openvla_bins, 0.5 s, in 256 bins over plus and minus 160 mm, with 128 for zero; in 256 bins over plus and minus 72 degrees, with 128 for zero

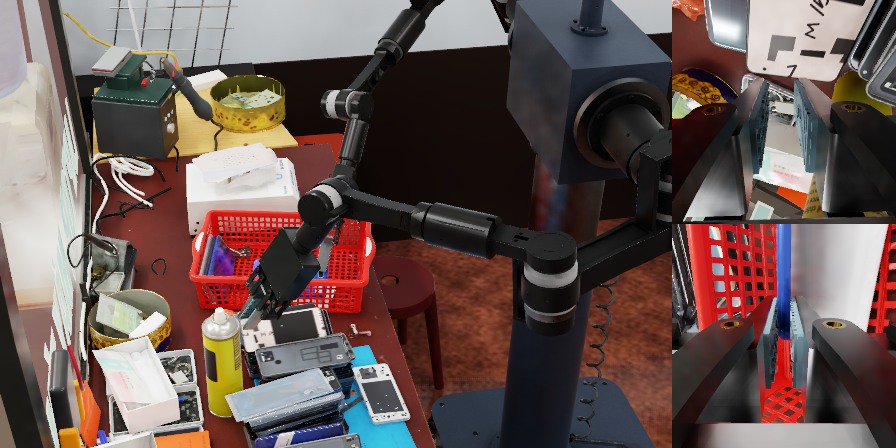R -28 83 2257, -24 96 -13, 7 15 99, 7. L -160 173 2007, -49 65 58, 41 76 -50, 16. Camera 1394, 0 -83 -55

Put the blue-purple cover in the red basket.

130 133 134 136 129 128 78 114 132 129 128 128 128 51
